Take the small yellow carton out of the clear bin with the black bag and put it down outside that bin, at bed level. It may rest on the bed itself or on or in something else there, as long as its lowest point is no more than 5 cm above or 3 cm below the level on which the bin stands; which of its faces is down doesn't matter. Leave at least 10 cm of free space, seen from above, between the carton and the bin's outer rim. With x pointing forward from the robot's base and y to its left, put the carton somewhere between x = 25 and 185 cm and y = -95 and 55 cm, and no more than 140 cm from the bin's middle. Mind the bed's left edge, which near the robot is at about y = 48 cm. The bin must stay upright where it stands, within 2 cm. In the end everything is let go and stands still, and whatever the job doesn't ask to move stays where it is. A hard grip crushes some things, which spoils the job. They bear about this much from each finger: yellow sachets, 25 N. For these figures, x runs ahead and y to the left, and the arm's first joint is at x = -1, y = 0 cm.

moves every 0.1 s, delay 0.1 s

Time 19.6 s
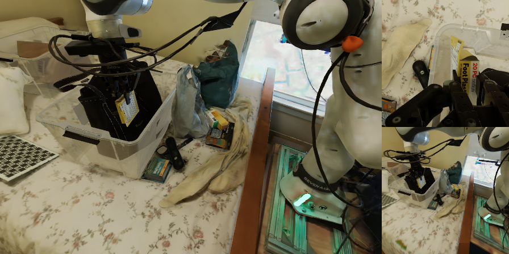C540 R456587370515596477402517507022e561511355

R520497460500501504500
R523497460500501505500
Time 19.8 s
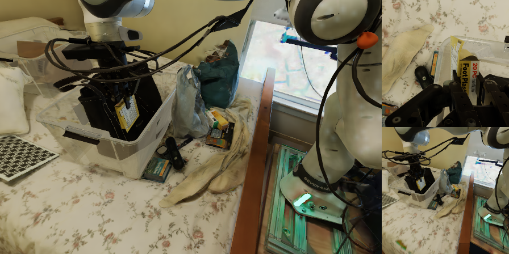C540 R458586364514596477402516506022e564508353

R526499456500501505500
R523499464500501504500
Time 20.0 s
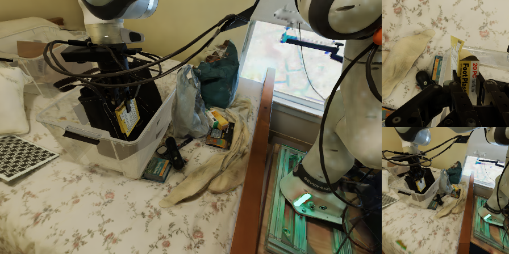C540 R460586359513596477401515506022e568505351

R524499462500501504500
R524499461500502505500
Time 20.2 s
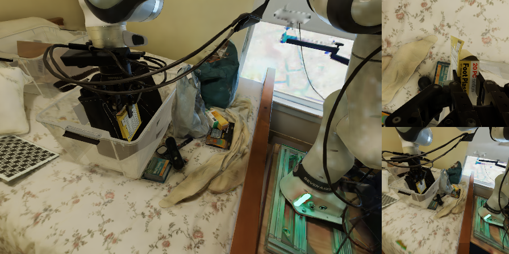C540 R463586353512597477401514506022e571502349

R525500457500502505500
R522500465500502504500
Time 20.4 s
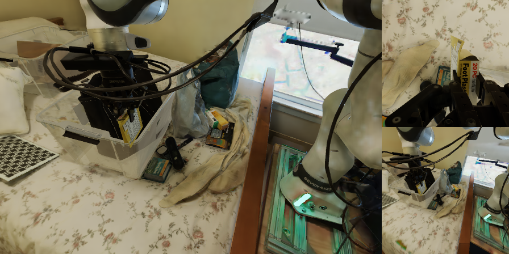C540 R466586347511597477401512506022e576499347

R523500463500502504500
R523500462500502505500
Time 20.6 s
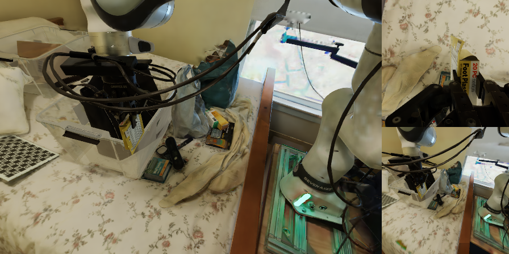C540 R468586342510597477401512506022e578498346

R524500457500502505500
R521499465500501505500
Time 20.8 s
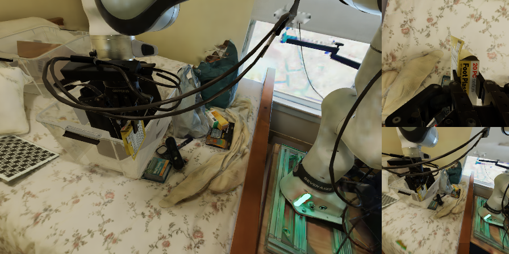C540 R471586336509597478401510506022e582496344

R522501463500501505500
R522502462500502505500
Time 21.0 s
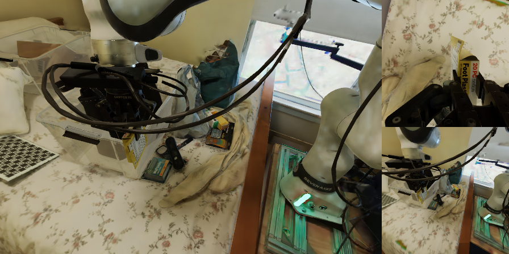C540 R473586331508597478401510506022e585495343

R524505458500502505500
R520504466500502504500
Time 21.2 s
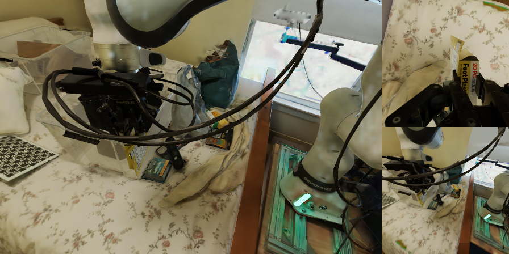C540 R475586326507597478401508506022e588493342

R521509466500502505500
R520513467500502505500
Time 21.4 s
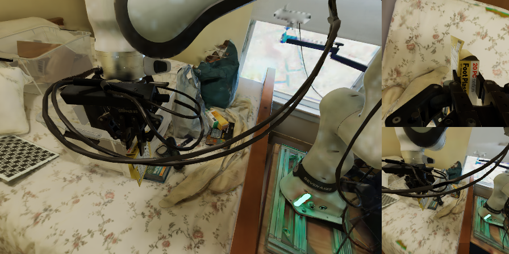C540 R478587319506598479400507506022e591492341

R522518463499502505500
R519515470499502504500
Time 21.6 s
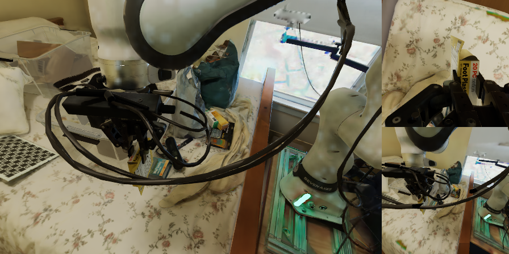C540 R480589316504598479400506506022e592492340

R518521473499502504500
R516526475499502505500
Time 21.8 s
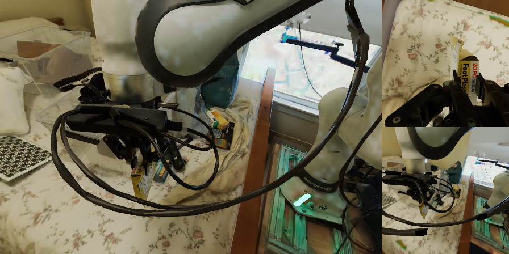C540 R482592310503598480400505506022e594491339

R516533474499502505500
R514527479499502504500
